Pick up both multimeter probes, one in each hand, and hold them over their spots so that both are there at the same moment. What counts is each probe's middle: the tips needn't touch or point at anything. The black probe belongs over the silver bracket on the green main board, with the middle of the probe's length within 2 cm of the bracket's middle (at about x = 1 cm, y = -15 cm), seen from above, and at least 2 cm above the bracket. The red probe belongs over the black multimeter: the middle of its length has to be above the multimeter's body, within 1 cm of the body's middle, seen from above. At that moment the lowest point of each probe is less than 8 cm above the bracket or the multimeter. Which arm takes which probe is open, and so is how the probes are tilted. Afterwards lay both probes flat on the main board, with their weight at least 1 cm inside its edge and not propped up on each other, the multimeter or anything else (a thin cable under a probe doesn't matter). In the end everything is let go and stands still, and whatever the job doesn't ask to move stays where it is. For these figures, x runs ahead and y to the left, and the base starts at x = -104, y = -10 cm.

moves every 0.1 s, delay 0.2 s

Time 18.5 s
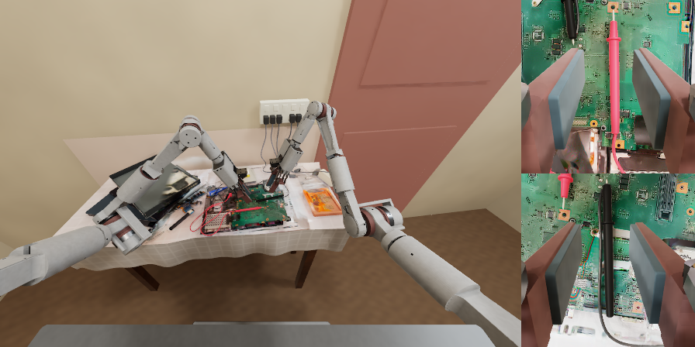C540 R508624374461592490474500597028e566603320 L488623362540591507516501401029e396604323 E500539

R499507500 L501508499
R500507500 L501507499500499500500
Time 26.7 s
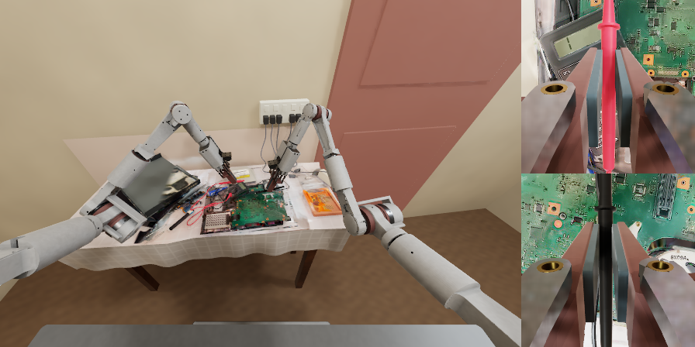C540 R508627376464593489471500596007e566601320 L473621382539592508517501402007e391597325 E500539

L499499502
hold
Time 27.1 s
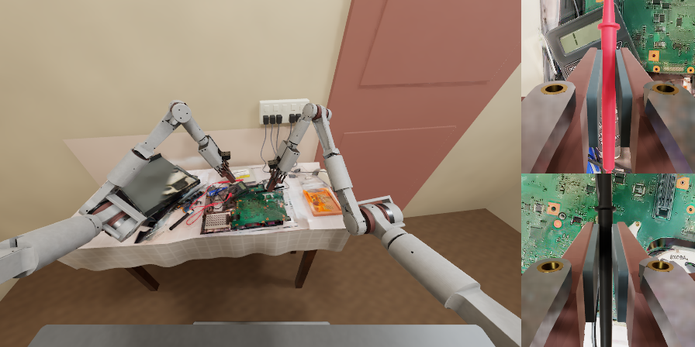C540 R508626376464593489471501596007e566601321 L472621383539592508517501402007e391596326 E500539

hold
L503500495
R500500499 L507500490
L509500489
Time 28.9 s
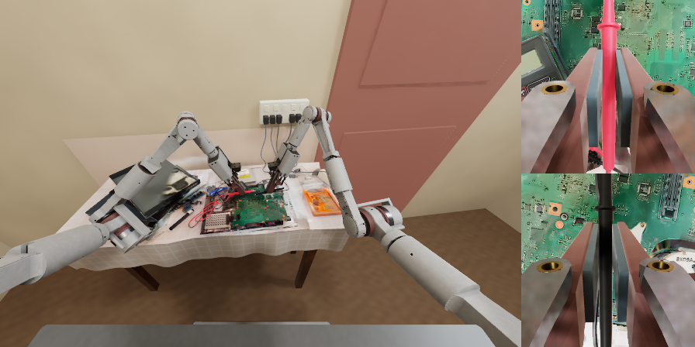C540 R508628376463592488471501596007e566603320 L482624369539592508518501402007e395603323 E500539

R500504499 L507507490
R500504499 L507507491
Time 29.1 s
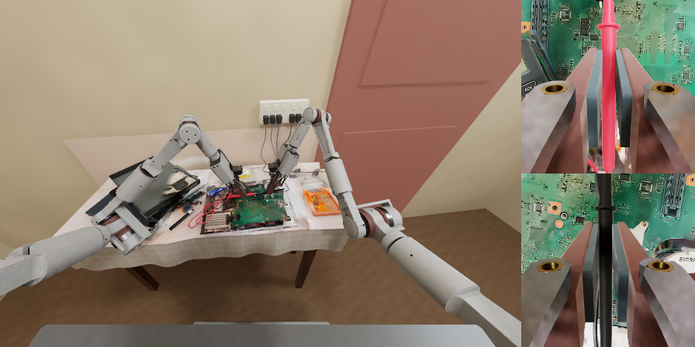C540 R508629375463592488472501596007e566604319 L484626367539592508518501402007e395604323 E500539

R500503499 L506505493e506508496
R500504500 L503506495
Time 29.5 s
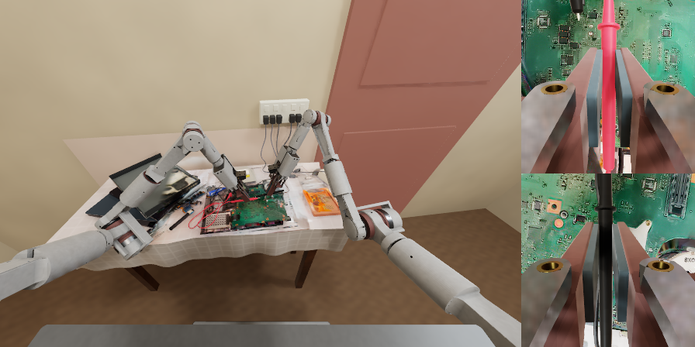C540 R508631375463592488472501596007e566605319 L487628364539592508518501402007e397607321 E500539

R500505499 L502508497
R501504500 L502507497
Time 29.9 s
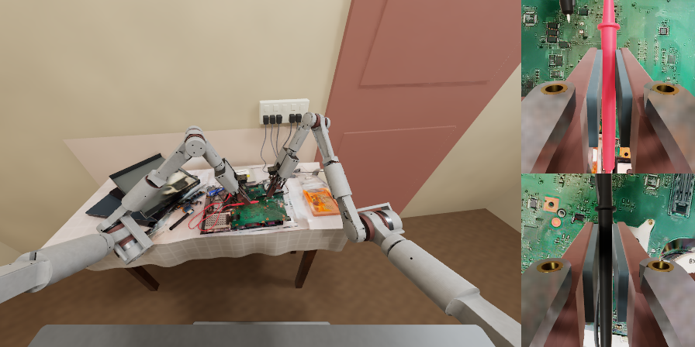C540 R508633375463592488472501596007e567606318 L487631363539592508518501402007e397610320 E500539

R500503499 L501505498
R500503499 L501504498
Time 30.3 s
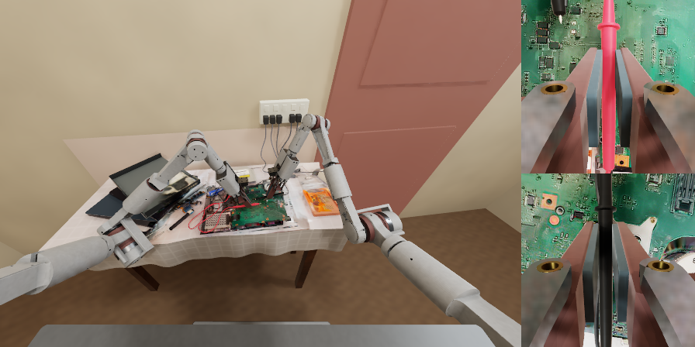C540 R508634375463592488472501596007e567607318 L488634362539592508517501402007e397611319 E500539

R500502500 L501504498
R500503500 L501504498
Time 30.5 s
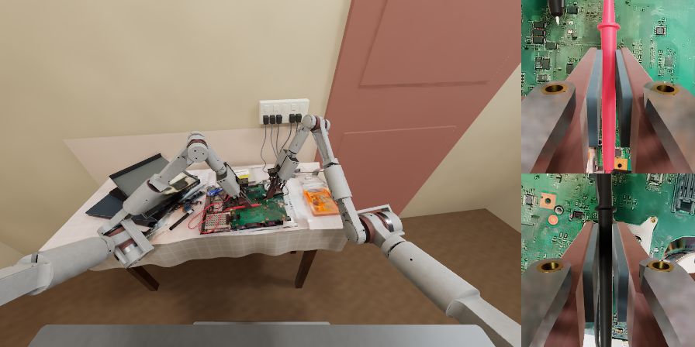C540 R508635375463592488472501596007e567607318 L488634362539592508517501402007e397612319 E500539

R500503499 L501504499
R500503499 L501504498
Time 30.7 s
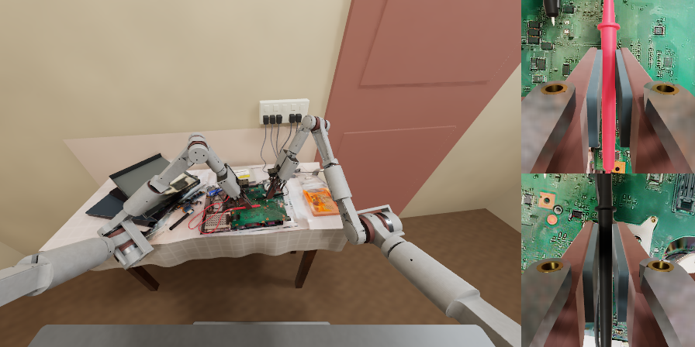C540 R508635375463592488472501596007e567607317 L489635361539592508517501402007e397612318 E500539

R500502500 L502504498
R501502500 L502504498
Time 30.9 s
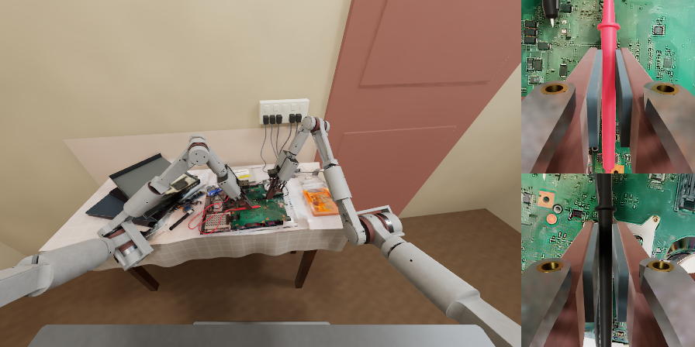C540 R508636375463592488472501596007e567608317 L489636361539592508517501402007e397613318 E500539

R501502500e505502501 L501504499
hold
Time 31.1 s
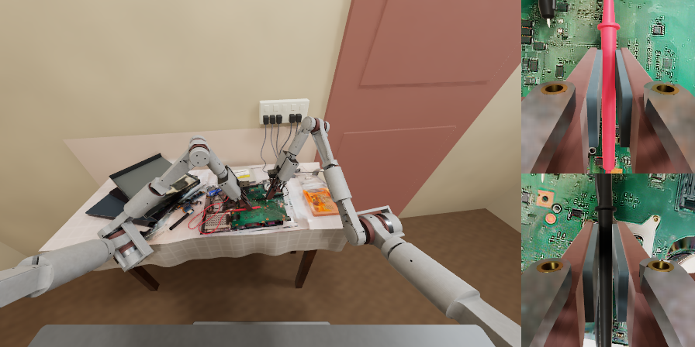C540 R508636375463592488472501596007e567608317 L489637361539592508517501402007e397613318 E500539

hold
hold
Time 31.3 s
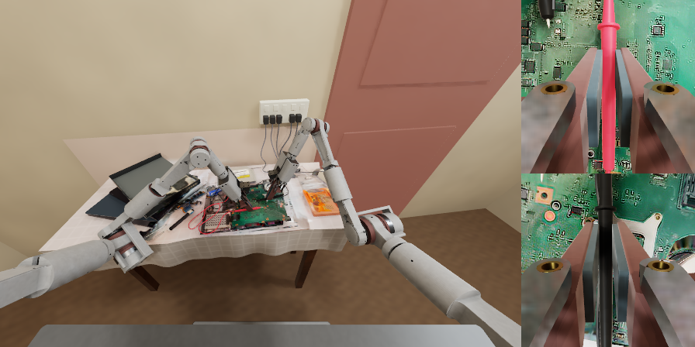C540 R508637375463592488471500596007e568608317 L489637361539592508518501402007e397614317 E500539

hold
hold
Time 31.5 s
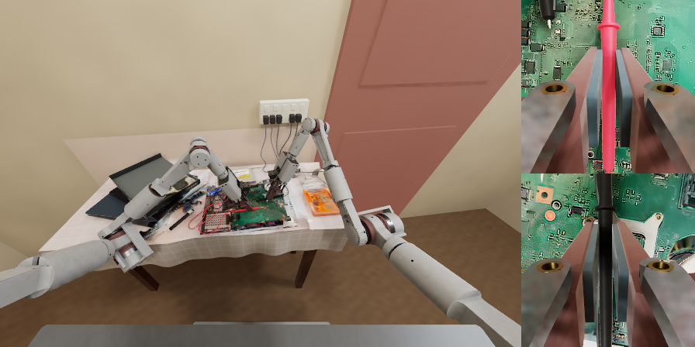C540 R508637375463592488471500596007e568608317 L489637361539592508518501402007e397614317 E500539

hold
R500500500500500500523 L500499499500500500524
R500500500500500500523 L500499499500500500524
R500500500500500500519 L500500500500500500520
hold
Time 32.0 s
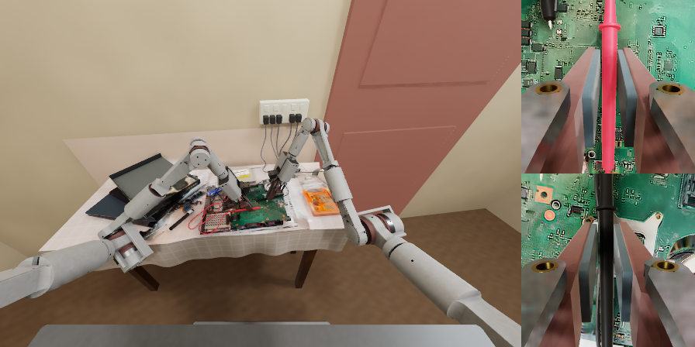C540 R508637375463592488471501596017e568608317 L490637361539592508518501402018e397614317 E500539

hold
hold
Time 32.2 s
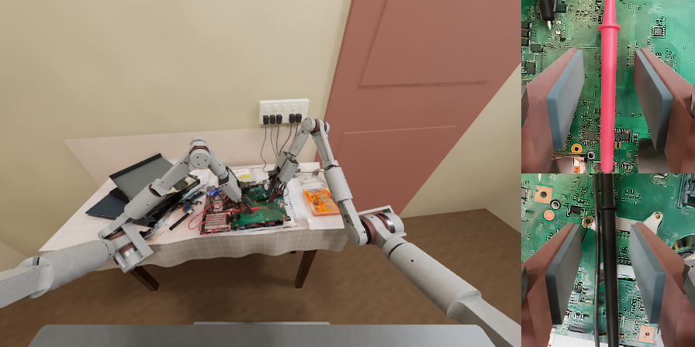C540 R508637375463592488471501596028e568608317 L490637361539592508518501402030e397614317 E500539

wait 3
R501492500 L499492500
R502485500 L498485500
R505472500 L495472500
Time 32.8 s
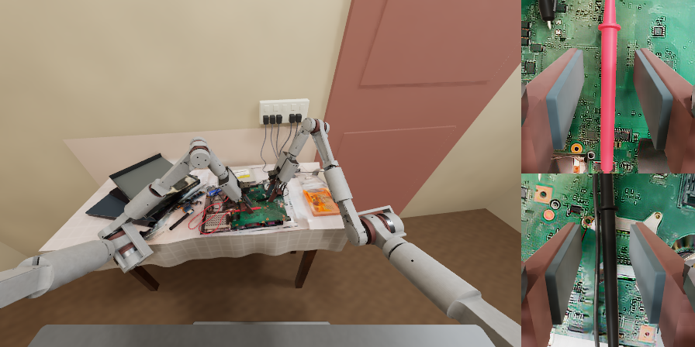C540 R508637375463592488471501596028e568608317 L490637360539592508518501402030e397614318 E500539

R508461500 L492461501
R511454502 L490454502
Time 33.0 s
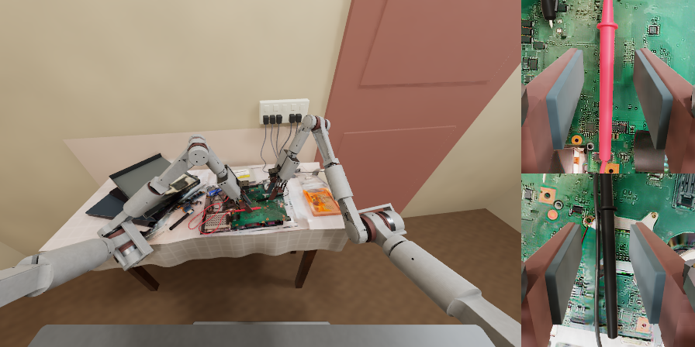C540 R509633375464592488471501596028e568606319 L488634360539592507518500402030e397612319 E500539

R513452502 L487452501
R511459501 L489458501
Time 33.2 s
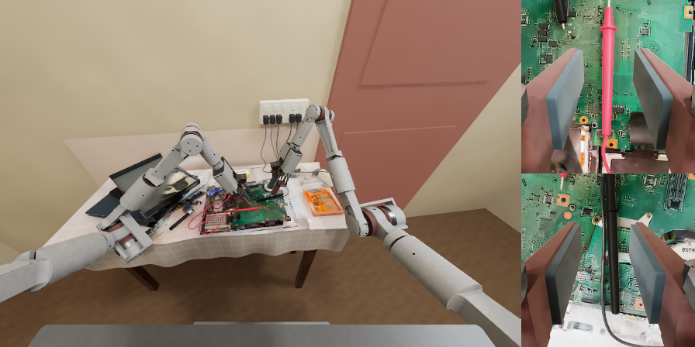C540 R511625375464592488471501596028e568602321 L486626360539592507518500402030e398607321 E500539

R503464498e459473488 L492464501e499474505
R503480500e465485489 L496480501e501487504
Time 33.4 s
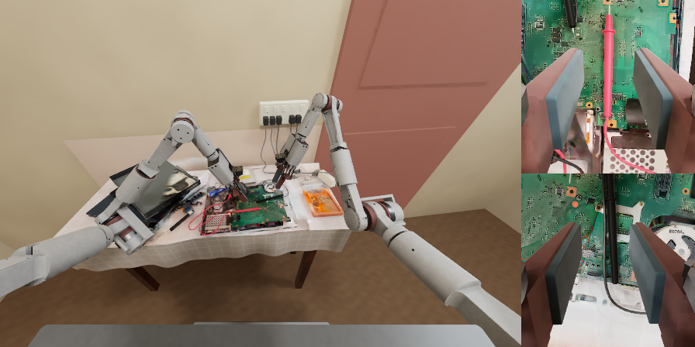C540 R514618375464593489472501596028e565598321 L484619360539592507517500401030e397604323 E500539

R493491495e483497494 L499493501
R498499499e498504499
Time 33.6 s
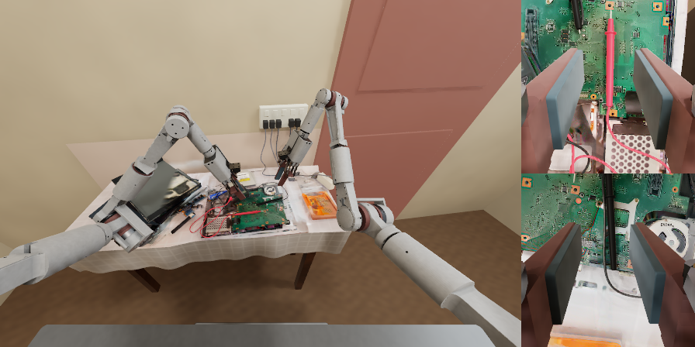C540 R516615376464593490472500596028e559597320 L483616360539592508517501402030e397603324 E500539

Re500505500
hold
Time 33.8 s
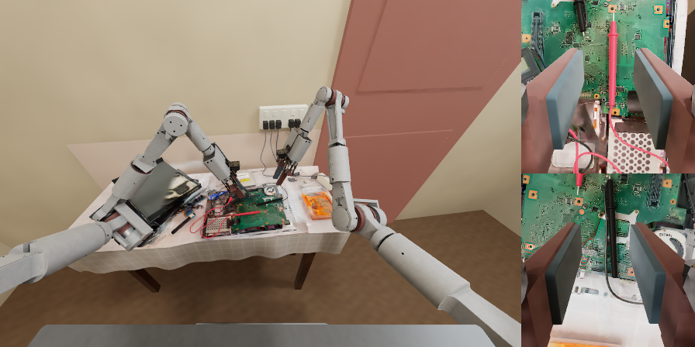C540 R515614375463592489472500596028e556595319 L483615360539592508517501402030e397602324 E500539

hold
hold
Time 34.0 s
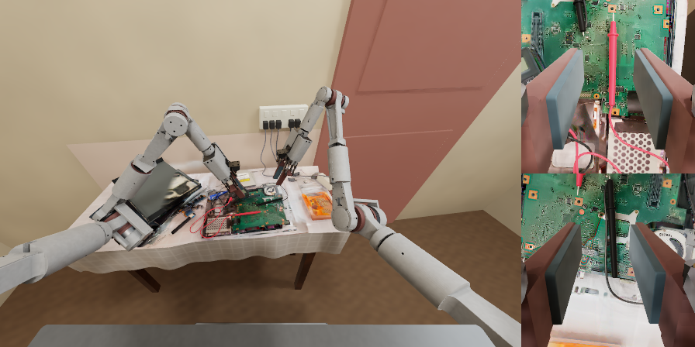C540 R515614375463592489472500596028e556595319 L483615360539592508517501402030e397602324 E500539

hold
hold
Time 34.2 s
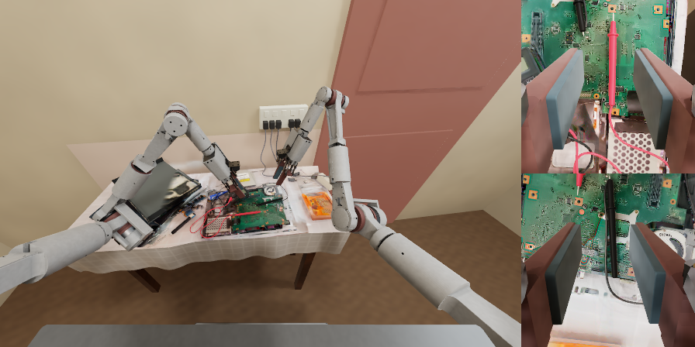C540 R515614375463592489472500596028e556595319 L483615360539592508517501402030e397602324 E500539

hold
hold
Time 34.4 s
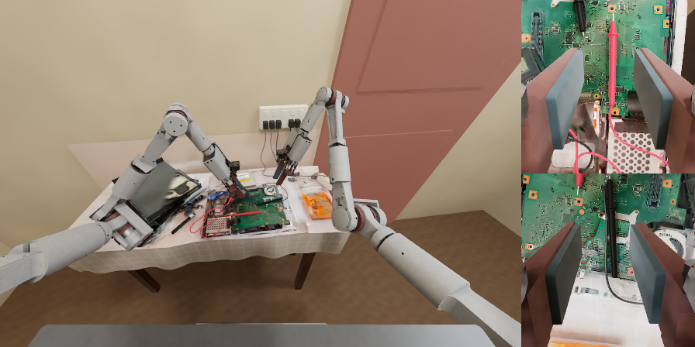C540 R515614375463592489472500596028e556595319 L483615360539592508517501402030e397602324 E500539

hold
hold
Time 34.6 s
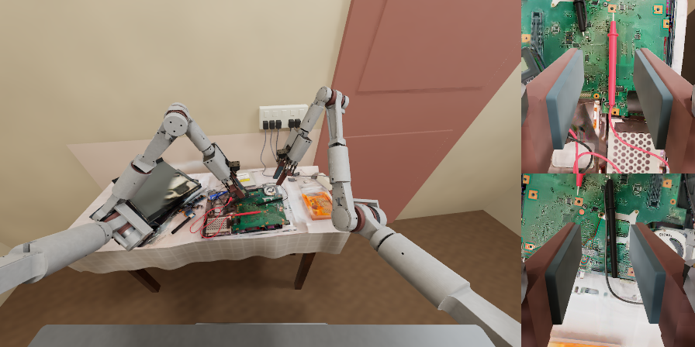C540 R515614375463592489472500596028e556595319 L483615360539592508517501402030e397602324 E500539

hold
hold
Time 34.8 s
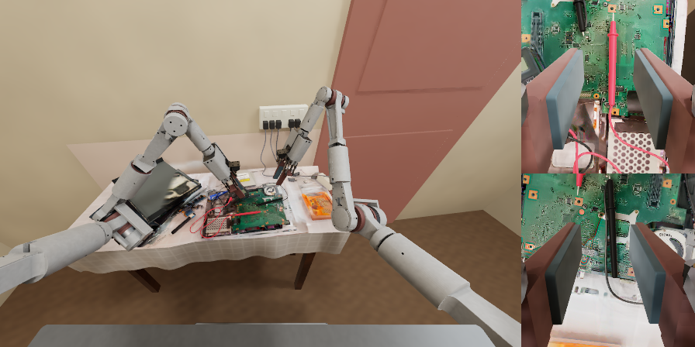C540 R515614375463592489472500596028e556595319 L483615360539592508517501402030e397602324 E500539

done
